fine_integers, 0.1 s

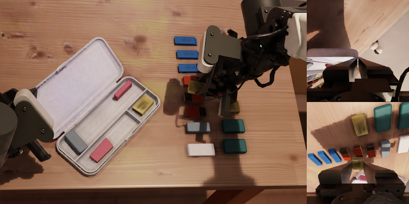R 344 -208 48, 11 38 -92, -97 24 -2, 23. L 311 98 74, 84 -28 -46, 53 57 63, 2. Camera -22 4 696, 45 -16 -88, -6 -99 15
34399,-20777,4828,-17187,21911,3372,2323,31142,9797,7381,10820,17477,2876,216

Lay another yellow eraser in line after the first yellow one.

35188,-24088,4386,-18381,20993,3896,1288,31152,9792,7387,10821,17461,2873,0
